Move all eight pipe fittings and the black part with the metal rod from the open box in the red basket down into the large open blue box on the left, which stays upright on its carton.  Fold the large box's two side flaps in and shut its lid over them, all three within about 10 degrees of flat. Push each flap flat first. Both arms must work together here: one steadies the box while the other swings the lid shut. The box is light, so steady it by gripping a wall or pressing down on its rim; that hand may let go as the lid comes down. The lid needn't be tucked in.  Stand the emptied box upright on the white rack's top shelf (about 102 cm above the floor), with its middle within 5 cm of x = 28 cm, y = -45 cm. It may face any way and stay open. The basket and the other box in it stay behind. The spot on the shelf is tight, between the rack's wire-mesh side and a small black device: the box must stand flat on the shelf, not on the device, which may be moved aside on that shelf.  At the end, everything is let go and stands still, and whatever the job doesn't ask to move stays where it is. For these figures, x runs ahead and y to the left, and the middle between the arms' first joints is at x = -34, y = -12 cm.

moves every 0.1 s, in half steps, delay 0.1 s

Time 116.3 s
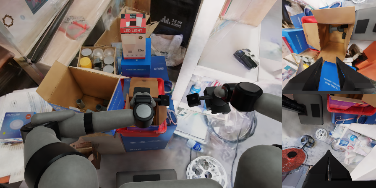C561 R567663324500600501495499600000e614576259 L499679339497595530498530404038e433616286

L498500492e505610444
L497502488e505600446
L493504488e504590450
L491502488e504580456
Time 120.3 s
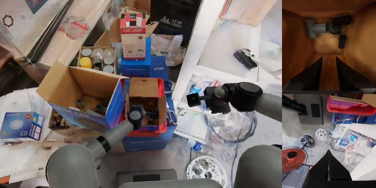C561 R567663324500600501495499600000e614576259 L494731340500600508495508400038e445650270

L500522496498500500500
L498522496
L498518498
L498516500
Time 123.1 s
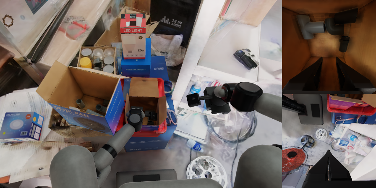C561 R567663324500600501495499600000e614576259 L493738340499600507496507400038e453658262

L498502496
hold
L498498504
hold
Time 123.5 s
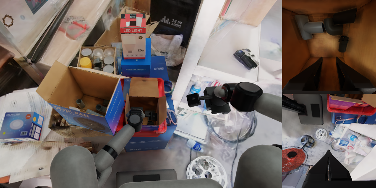C561 R567663324500600501495499600000e614576259 L493738340499600506496506400038e454659261

hold
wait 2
L498490496488500503500
L498478494476500505500
L500480494470500503500
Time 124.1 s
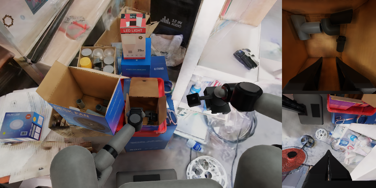C561 R567663324500600501495499600000e614576259 L493738338498600499495499400038e455658263

L505490484468500502500
L508512466462498502500
L510526460462500500500e522474551
L509532472472500499500e520474547
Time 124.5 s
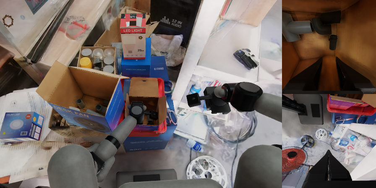C561 R567663324500600501495499600000e614576259 L493738333496597475496475403038e457655270

L500526490486500501500
L502522496494500500500
L506522498496500500500
L502522498e511486521
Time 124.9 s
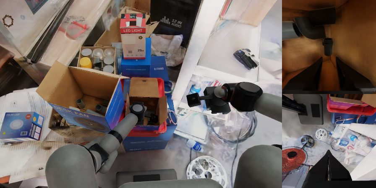C561 R567663324500600501495499600000e614576259 L493743329496593463496463407038e461652276

L502518500e505484520
L500512500
L498512502
L500514500
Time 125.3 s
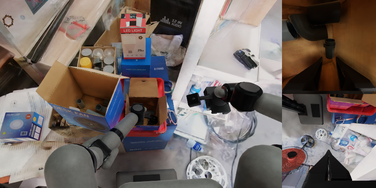C561 R567663324500600501495499600000e614576259 L493747329495593463496462407038e463651279

L500514502
L500510502500500500495e505488514
L498506502502500500495e501488514
L498504500502500500492
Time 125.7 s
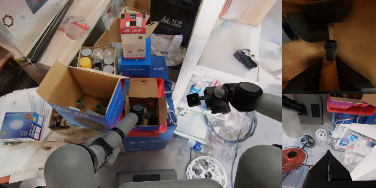C561 R567663324500600501495499600000e614576259 L493749329496592462496462408035e464650280

L498502502502500502492
L498502502502500502492
L496504500502498502492
L496504500500498500495
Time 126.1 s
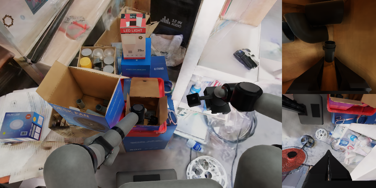C561 R567663324500600501495499600000e614576259 L494749329496593463496462407029e464649281

L496502502502500500495
L496502500502500500506
hold
hold
